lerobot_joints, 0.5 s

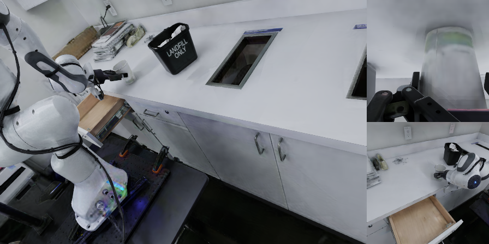R joints 55 24 -6 -126 -93 132 143, 499 354 57, 82 -22 -53, 26 97 0, 77. Camera -19 -665 533, 41 63 -66, 51 -76 -41
{"j1.pos": 54.9, "j2.pos": 24.1, "j3.pos": -5.7, "j4.pos": -126.2, "j5.pos": -93.4, "j6.pos": 131.9, "j7.pos": 143.4, "grip.pos": 88}

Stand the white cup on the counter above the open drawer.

{"j1.pos": 54.9, "j2.pos": 21.6, "j3.pos": -5.7, "j4.pos": -127.1, "j5.pos": -92.2, "j6.pos": 131.8, "j7.pos": 141.5, "grip.pos": 88}
